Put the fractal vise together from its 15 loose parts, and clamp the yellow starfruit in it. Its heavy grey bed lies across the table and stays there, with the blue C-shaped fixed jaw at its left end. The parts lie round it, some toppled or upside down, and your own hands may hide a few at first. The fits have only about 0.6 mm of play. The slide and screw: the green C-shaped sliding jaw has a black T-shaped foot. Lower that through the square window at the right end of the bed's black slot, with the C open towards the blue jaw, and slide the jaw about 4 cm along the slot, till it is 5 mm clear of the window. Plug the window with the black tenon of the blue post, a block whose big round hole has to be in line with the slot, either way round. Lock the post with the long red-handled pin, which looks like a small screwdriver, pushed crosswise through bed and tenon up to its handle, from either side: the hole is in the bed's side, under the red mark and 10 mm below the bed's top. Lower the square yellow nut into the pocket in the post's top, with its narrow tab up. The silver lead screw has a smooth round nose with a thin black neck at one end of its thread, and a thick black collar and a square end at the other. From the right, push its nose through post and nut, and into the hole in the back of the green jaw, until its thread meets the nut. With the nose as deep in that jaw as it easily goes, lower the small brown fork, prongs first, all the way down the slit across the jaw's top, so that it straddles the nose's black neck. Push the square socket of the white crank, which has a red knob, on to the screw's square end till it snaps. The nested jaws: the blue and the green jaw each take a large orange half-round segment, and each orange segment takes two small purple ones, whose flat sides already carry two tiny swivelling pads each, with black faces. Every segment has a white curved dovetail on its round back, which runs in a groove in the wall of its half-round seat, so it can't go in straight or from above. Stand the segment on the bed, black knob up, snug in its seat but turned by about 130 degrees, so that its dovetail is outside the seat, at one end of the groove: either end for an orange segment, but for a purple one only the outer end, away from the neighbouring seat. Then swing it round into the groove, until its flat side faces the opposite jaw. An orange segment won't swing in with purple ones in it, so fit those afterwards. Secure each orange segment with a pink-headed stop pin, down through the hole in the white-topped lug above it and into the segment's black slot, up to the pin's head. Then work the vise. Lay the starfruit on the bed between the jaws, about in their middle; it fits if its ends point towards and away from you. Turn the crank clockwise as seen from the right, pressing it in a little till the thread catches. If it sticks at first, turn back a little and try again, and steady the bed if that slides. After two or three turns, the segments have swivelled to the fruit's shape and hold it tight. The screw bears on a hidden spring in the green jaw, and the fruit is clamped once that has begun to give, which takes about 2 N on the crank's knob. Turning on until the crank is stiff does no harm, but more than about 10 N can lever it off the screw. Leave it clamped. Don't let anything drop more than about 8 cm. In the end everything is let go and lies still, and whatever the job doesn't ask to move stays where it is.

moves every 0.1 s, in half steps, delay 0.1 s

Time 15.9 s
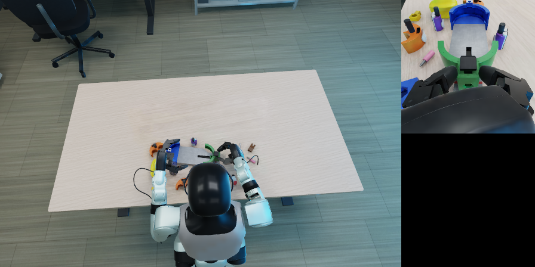C561 R516756362413548510512500599030e552731297 L476718350594506534471460587094e454736277

R506504494498510501490
R505504492497506499490
R503504498497498499490
R503504501499492498490
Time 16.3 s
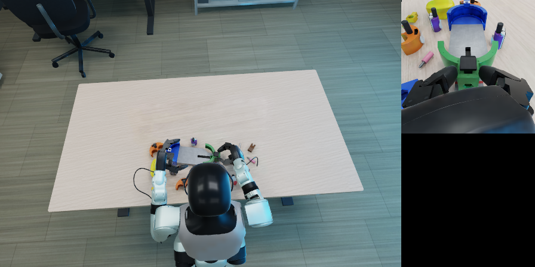C561 R516756361413548514516500599030e552732296 L476718350594506534471460587094e454736277

R501502506499486498490
R501502509497486499490
R503504508497492499490
R503504505
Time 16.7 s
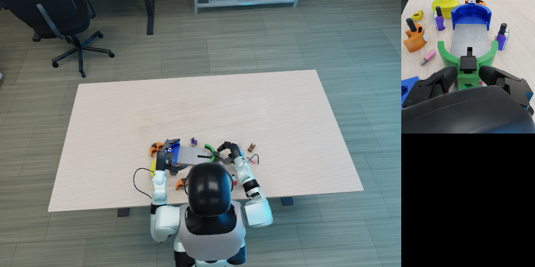C561 R516756362413548507508500600030e553731298 L476718350594506534471460587094e454736277

R507504500497506499490
R507504496497512499490
R507502496497512499490
R505502497499506498490
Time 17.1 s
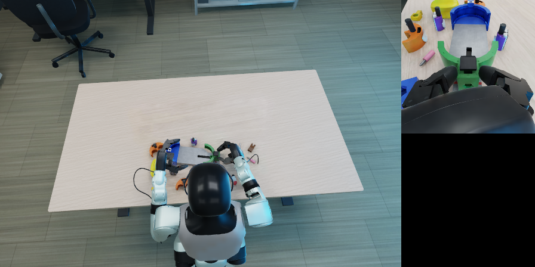C561 R516756362413548509510500599030e553731298 L476718350594506534471460587094e454736277

R504504500
R504504500
R504504500
R504504500
R504504500
R504504500
R507504500
R508504502
R507504507499496498490
R506504510497492499490
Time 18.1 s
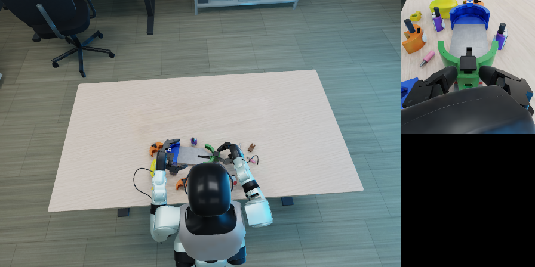C561 R516756362413548509511500599030e553731297 L476718350594506534471460587094e454736277

R504504510497492499490
R501504506
R500504500
R501504497500504500490
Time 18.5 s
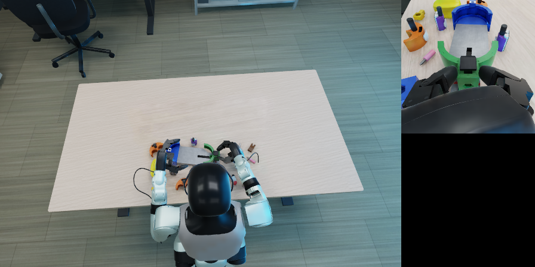C561 R516756363413548505506500600030e553730299 L476718350594506534471460587094e454736277

R503504493500510500490
R504504488497514499490
R506504487497514499490
R508504486497514499490
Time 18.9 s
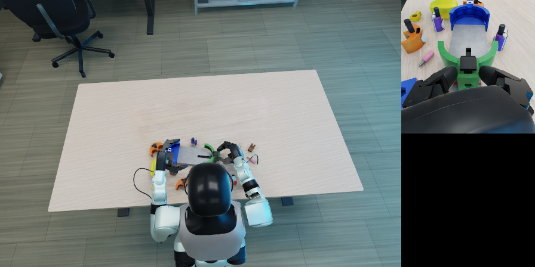C561 R516756362413548510511499599030e552731297 L476718350594506534471460587094e454736277

R508504490499512498490
R510504494496510498490
R510504501498504497490
R510504505499500498490
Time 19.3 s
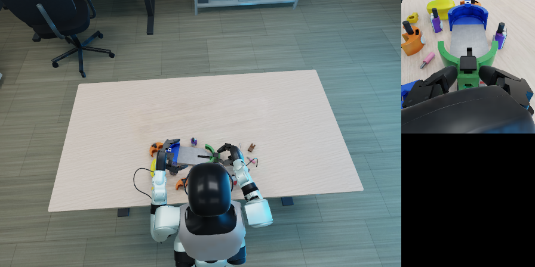C561 R516756360413548514516500599030e552732295 L476718350594506534471460587094e454736277

R507504507499494498490
R505504511499492498490
R505504509497494499490
R505504504
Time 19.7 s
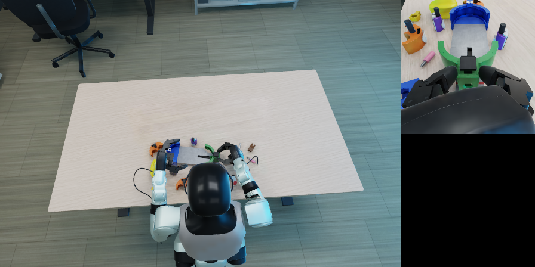C561 R516756361413548511512500599030e552731296 L476718350594506534471460587094e454736277

R506504501
R506504501
R506504501
R506504501
R506504501
R506504501
R504504500
R502502496
R501502494499508498490
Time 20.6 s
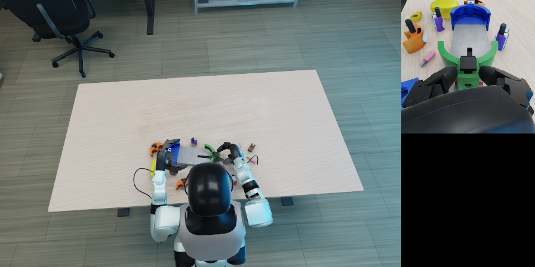C561 R516756362413548510511500599030e552731297 L476718350594506534471460587094e454736277

R500502493497514499490
R502502496499514498490
R503502498499510498490
R504502502499502498490
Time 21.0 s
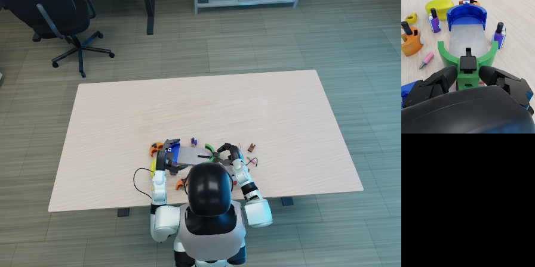C561 R516756361414548515517500598030e551732295 L476718350594506534471460587094e454736277

R506504506
R508504509499492498490
R512506512499488498490
R514506510499486498490
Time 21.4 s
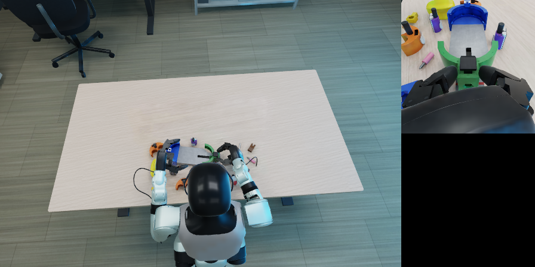C561 R516756361413548512514500599030e552732296 L476718350594506534471460587094e454736277

R514504510499488498490
R512504509499492498490
R511502510
R509500506
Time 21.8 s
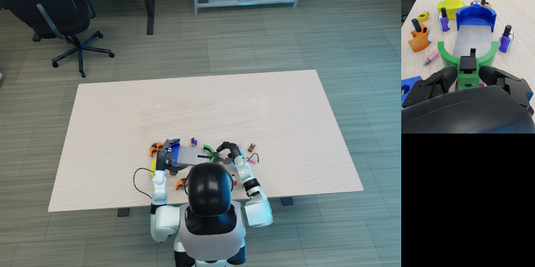C561 R516756362412547502503501600030e553730298 L476718350594506534471460587094e454736277

R507500503502508496490
R508500502502514496490
R508502502501520497490
R508502502501514497490
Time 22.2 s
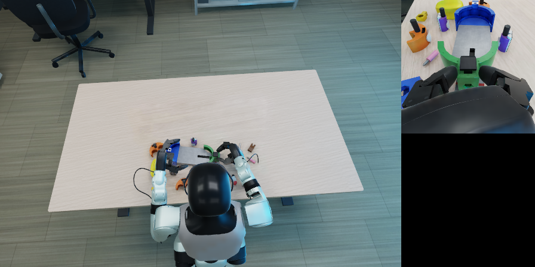C561 R516756361412547506507501600030e553731298 L476718350594506534471460587094e454736277

R508502502499508498490
R508502502
R508502502
R507502503
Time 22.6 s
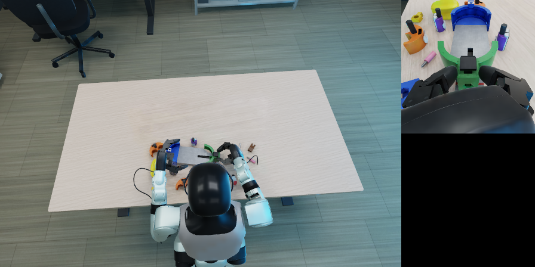C561 R516756361412547509511501599030e553731297 L476718350594506534471460587094e454736277

R507502503
R507502503
R507502503
R504504502
R500504504
R501506506501496497490
R504506507501490497490
R508506505501490497490
R511502507501494497490
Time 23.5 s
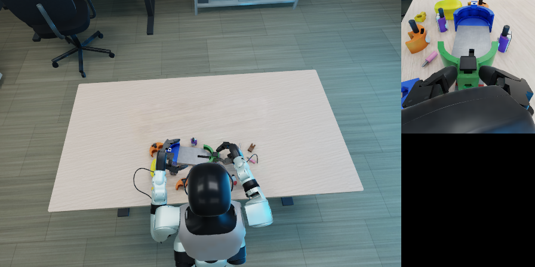C561 R515756362412547505506500600030e553731298 L476718350594506534471460587094e454736277

R514502508501502497490
R515502505501506497490
R515502502501514497490
R519504500498522497490
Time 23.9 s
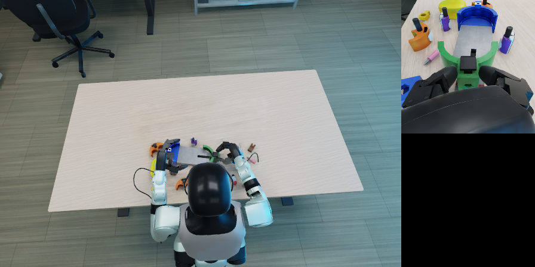C561 R516756361412547503503500600030e553730298 L476718350594506534471460587094e454736277

R516502499498524497490
R513502499498522497490
R507504500498518497490
R506502501500516496490
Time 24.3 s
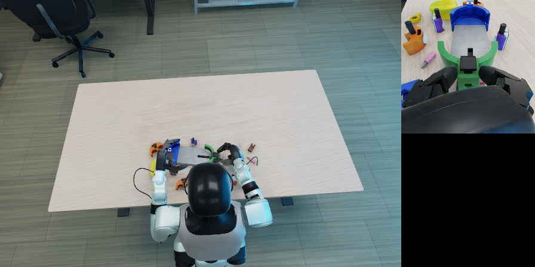C561 R516756361413547512514501599030e552732296 L476718350594506534471460587094e454736277

R505504504501508497490
R503504505501500497490
R506504506501492497490
R510506505498488497490
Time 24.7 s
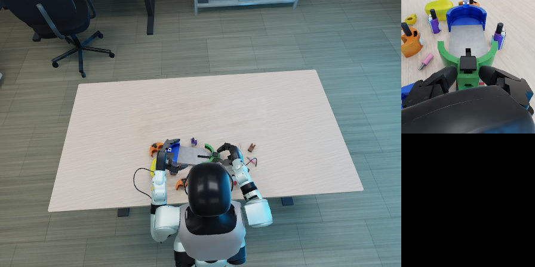C561 R515756361413548514516500599030e551732295 L476718350594506534471460587094e454736277

R512504504499492498490
R511504503
R509504504
R509504504
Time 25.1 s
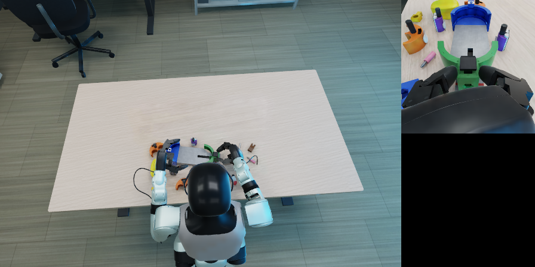C561 R516756361413548509511500599030e552731297 L476718350594506534471460587094e454736277

R509504504
R509504504
R509504504
R509504504
R508502502
R507500500
R506494501499502498490
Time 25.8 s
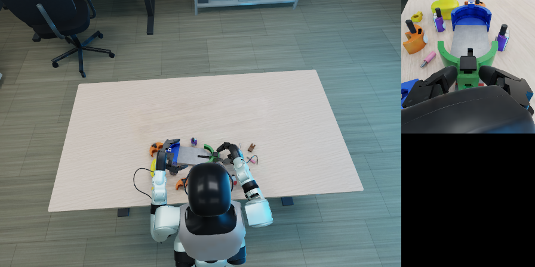C561 R516756361413548509511500599030e552731297 L476718350594506534471460587094e454736277

R501490502500500500490
R500488500
R498486501
R499486503
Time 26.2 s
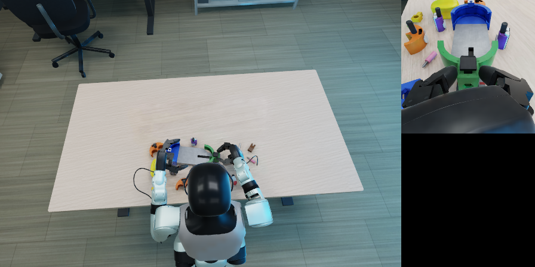C561 R516756361413549509511503599030e552731297 L476718350594506534471460587094e454736277

R499488506506498501490
R499488506506498501490
R500488507507498500490
R500488507506498501490
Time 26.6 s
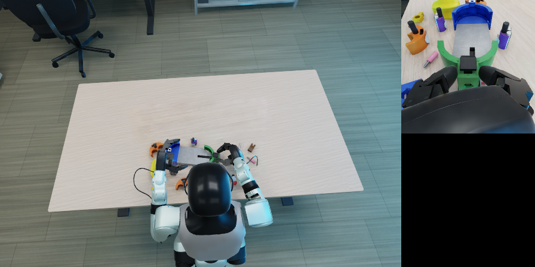C561 R516756360413549508511503599030e553731297 L476718350594506534471460587094e454736277

R500488507
R499488506
R499490506
R499492506
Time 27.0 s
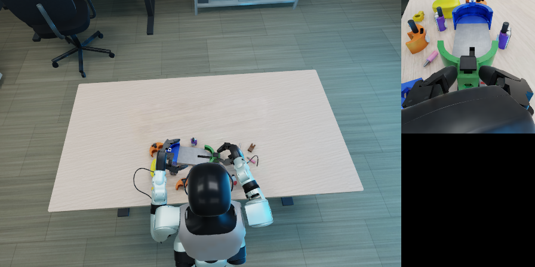C561 R516756361413549508510502599030e553731297 L476718350594506534471460587094e454736277

R498492504
R499496503
hold
hold
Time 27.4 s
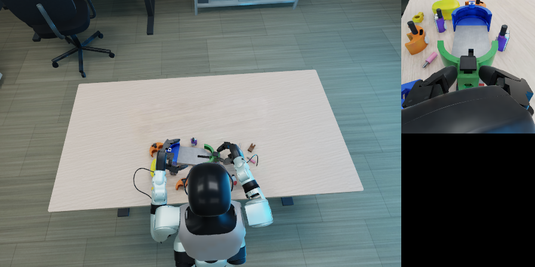C561 R516755361413549508510501599030e553731297 L476718350594506534471460587094e454736277

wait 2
R503498501500502500490
R504496500498506501490
R506494501498506501490
R507496500498506504490
R504500500497504502490
hold
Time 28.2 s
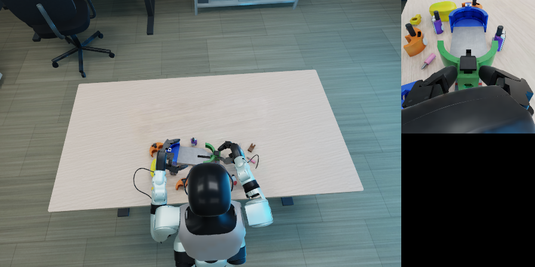C561 R517754362413548511513501599030e553731297 L476718350594506534471460587094e454736277

hold
hold
R496500498
hold
hold
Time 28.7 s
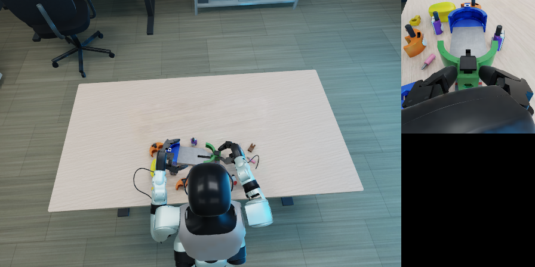C561 R517754362413548511514502599030e553731297 L476718350594506534471460587094e454736277

hold
R499506498
R499510498
R499514498
R502516499
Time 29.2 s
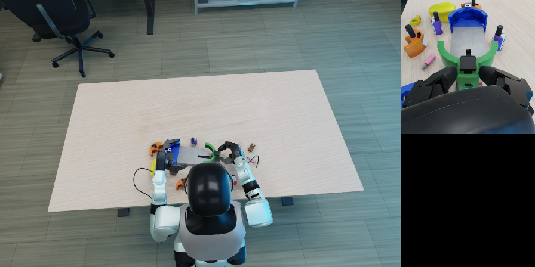C561 R517754362413547511514502599030e553731297 L476718350594506534471460587094e454736277

R502514499
R499510498
R499508498
R499508498
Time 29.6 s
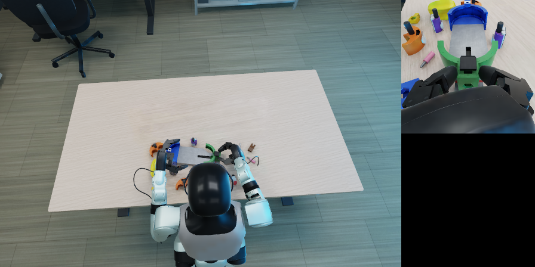C561 R517756362413547512514502599030e552731297 L476718350594506534471460587094e454736277

R499512498
R499516498
R501520497
R500500500500500500490
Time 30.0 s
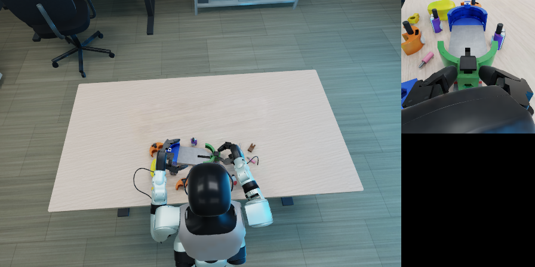C561 R517756362412547512514500599030e552731297 L476718350594506534471460587094e454736277

R500500500
hold
hold
hold
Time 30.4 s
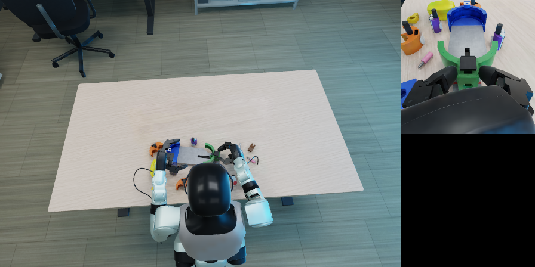C561 R517756362412547512514500599030e552731297 L476718350594506534471460587094e454736277

R502504496
R507508493494500499490
R504506491494504499490
R503506489494508499490
R500504493497506499490
R500504496
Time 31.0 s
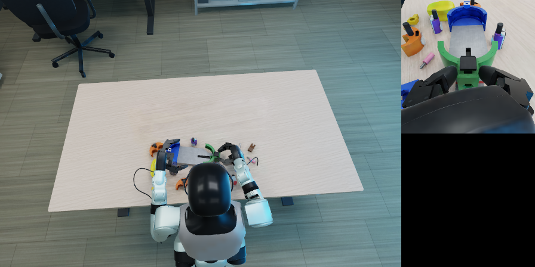C561 R517756361412546514516502599030e552732296 L476718350594506534471460587094e454736277

R501504502499498498490
R503504505499494498490
R504506507499490498490
R507506507499490498490
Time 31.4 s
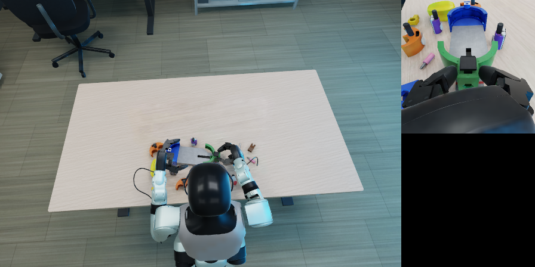C561 R517756362412547512514502599030e552731296 L476718350594506534471460587094e454736277

R505506504499494498490
R506508501
R504506495497504499490
R503506493497508499490
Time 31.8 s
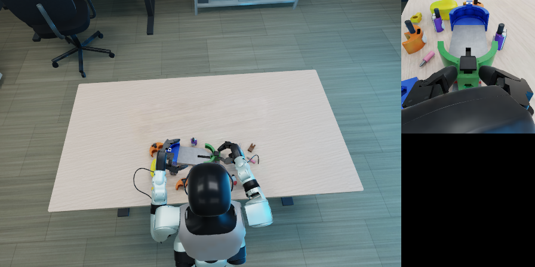C561 R517756362412547509511501599030e553731298 L476718350594506534471460587094e454736277

R503504493497506499490
R502506496
R502506496
R502506496
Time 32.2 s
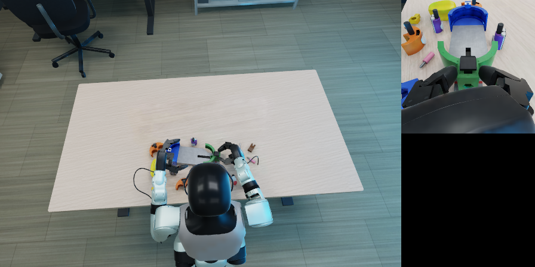C561 R517756362412547511513501599030e552731297 L476718350594506534471460587094e454736277

R502506496
R502506499
R502506499
R502504499
R502504499
R502504499
R502504499
R502504499
R502504499
R502504496
R502504496
R504504500499496498490
R507504503499492498490
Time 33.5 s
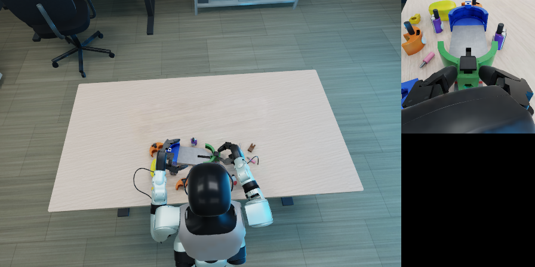C561 R517756362412546511513501599030e553731297 L476718350594506534471460587094e454736277

R505502504497494499490
R503502505
R501502502499506498490
R499502498500510500490
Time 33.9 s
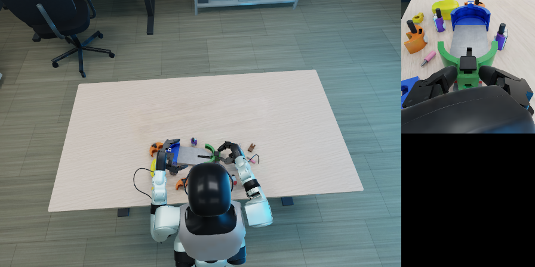C561 R517756362412547508510502600030e553731298 L476718350594506534471460587094e454736277

R496502493500512500490
R494502490500512500490
R496504490499508498490
R499504491
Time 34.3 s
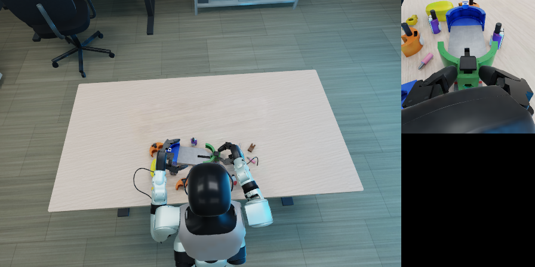C561 R517756362413546514517501599030e552732296 L476718350594506534471460587094e454736277

R502504496499496498490
R504502502499492498490
R504502502499492498490
R504504502
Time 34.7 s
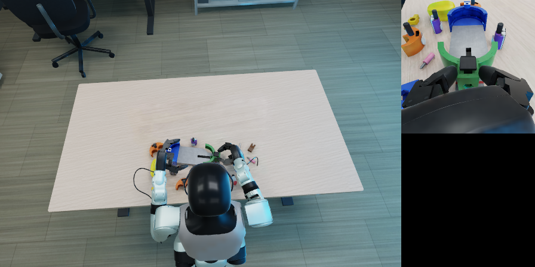C561 R517756361412547512515502599030e552732296 L476718350594506534471460587094e454736277

hold
hold
hold
hold
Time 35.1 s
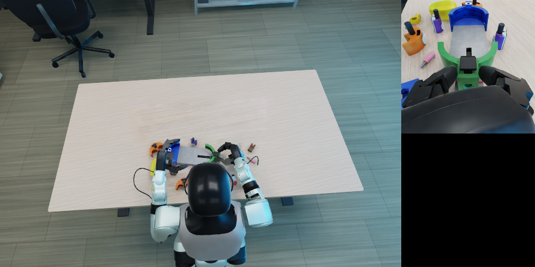C561 R517756362412546511513502599029e552731296 L476718350594506534471460587094e454736277

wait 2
R503502501
R502502503
R504502500499506498490
R504504495499512498490
R504502495502510499490
R503502493
R501502497499496498490
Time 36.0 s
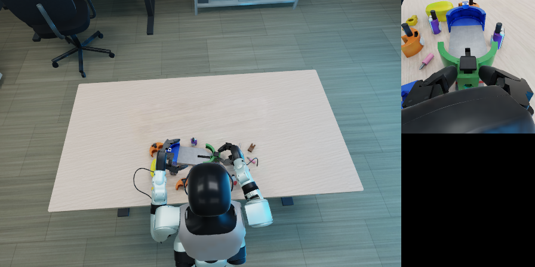C561 R517756361413546515517502598029e552732296 L476718350594506534471460587094e454736277

R500502500499492498490
R500502504499488498490
R498502508499486498490
R500502507500490500490
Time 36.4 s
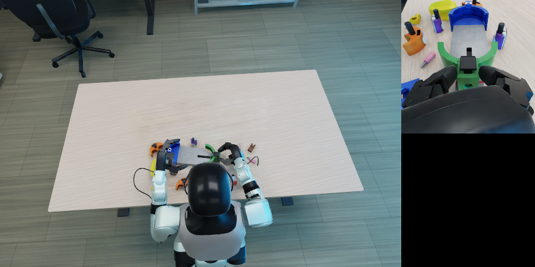C561 R517756362412547510512502599029e553731297 L476718350594506534471460587094e454736277

R501502506
R502502499500504500490
R504502495499510498490
R504502495500510500490
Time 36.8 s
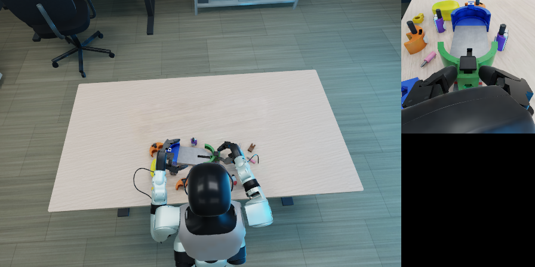C561 R517756362412546508510502599029e553731298 L476718350594506534471460587094e454736277

hold
hold
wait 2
R504502500
R507502503
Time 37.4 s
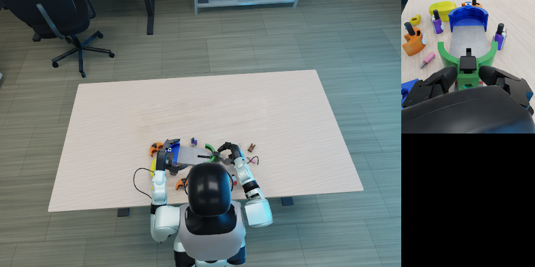C561 R517756362412546511513502599029e553731297 L476718350594506534471460587094e454736277

R504502507501496497490
R502502511501490497490
R499502510501490497490
R494502506499492498490
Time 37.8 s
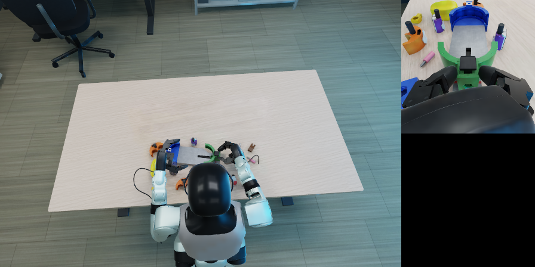C561 R517756363412546508510502599029e553731298 L476718350594506534471460587094e454736277

R494504499500498500490
R494504494500502500490
R496502490500508500490
R497502488498510501490
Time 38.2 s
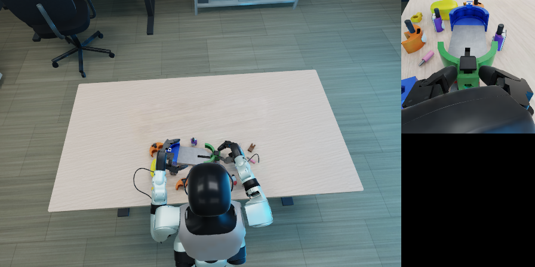C561 R517756363412547509510500599029e553731298 L476718350594506534471460587094e454736277

R500500486498512501490
R500502486497512499490
R502502487497510499490
R503502493499506498490
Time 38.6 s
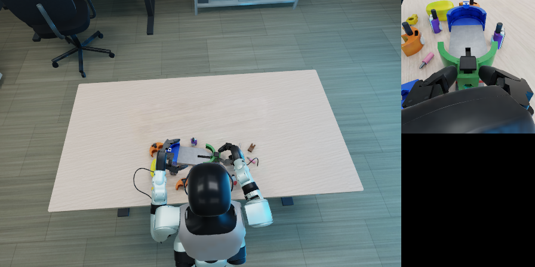C561 R517756361413546515517501598029e552732295 L476718350594506534471460587094e454736277

R504502500
R503500505500498500490
R500502507500492500490
R496502509500488500490
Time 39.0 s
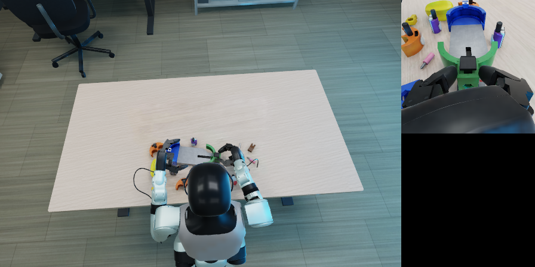C561 R517756361413547515518501598029e552732294 L476718350594506534471460587094e454736277

R499504506497492499490
R499502503
hold
hold
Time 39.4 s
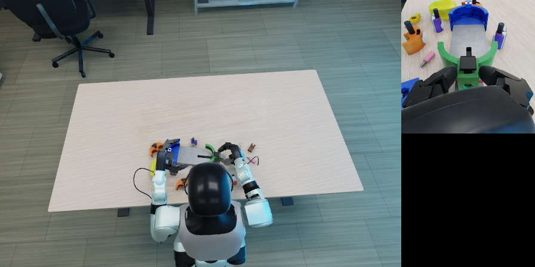C561 R517756361412547511514501599029e552731296 L476718350594506534471460587094e454736277

hold
R497500499
R495500496
R494500494500506500490
R493500493501510502490
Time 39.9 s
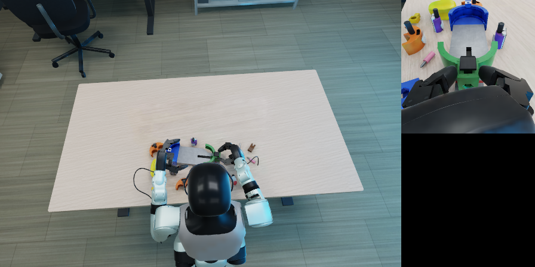C561 R517756361413547512514501599029e552731296 L476718350594506534471460587094e454736277

R494500494500510500490
R494500499500508500490
R498500501498500501490
R500502504
